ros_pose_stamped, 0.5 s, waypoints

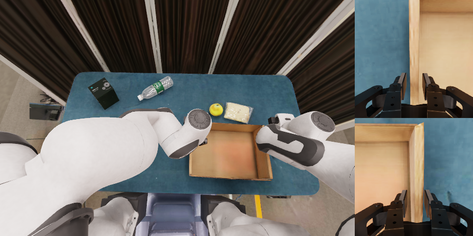R 340 -435 99, 1 0 -100, 0 -100 0, 25. L 324 -76 93, -2 -1 -100, -3 -100 1, 24. Camera 162 -10 865, 36 1 -93, 4 -100 1
right_pose: {position: {x: 0.3398, y: -0.4348, z: 0.0986}, orientation: {x: 1.000, y: -0.002, z: 0.004, w: 0.002}}
right_gripper: {position: 0.0245}
left_pose: {position: {x: 0.3245, y: -0.0759, z: 0.0930}, orientation: {x: 1.000, y: -0.015, z: -0.011, w: 0.005}}
left_gripper: {position: 0.0238}

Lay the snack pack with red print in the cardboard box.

right_pose: {position: {x: 0.3329, y: -0.4376, z: 0.1594}, orientation: {x: 1.000, y: -0.004, z: 0.009, w: 0.003}}
right_gripper: {position: 0.0465}
left_pose: {position: {x: 0.3233, y: -0.0476, z: 0.1478}, orientation: {x: 1.000, y: -0.014, z: -0.011, w: 0.002}}
left_gripper: {position: 0.0460}
